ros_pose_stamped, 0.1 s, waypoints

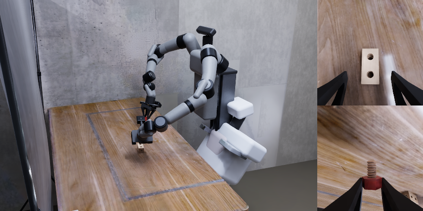R 358 -41 84, 29 17 -94, -57 82 -3, 24. L 472 227 65, -10 -68 -73, -99 16 -1, 59. Camera 892 1711 831, -31 -89 -34, -94 33 0
right_pose: {position: {x: 0.3578, y: -0.0412, z: 0.0840}, orientation: {x: -0.298, y: 0.939, z: 0.038, w: 0.168}}
right_gripper: {position: 0.0240}
left_pose: {position: {x: 0.4719, y: 0.2274, z: 0.0653}, orientation: {x: 0.599, y: -0.710, z: 0.245, w: 0.279}}
left_gripper: {position: 0.0591}

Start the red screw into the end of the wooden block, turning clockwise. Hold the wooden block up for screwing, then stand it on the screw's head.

right_pose: {position: {x: 0.3576, y: -0.0410, z: 0.0842}, orientation: {x: -0.296, y: 0.939, z: 0.041, w: 0.169}}
right_gripper: {position: 0.0000}
left_pose: {position: {x: 0.4731, y: 0.2301, z: 0.0658}, orientation: {x: 0.599, y: -0.710, z: 0.247, w: 0.277}}
left_gripper: {position: 0.0600}
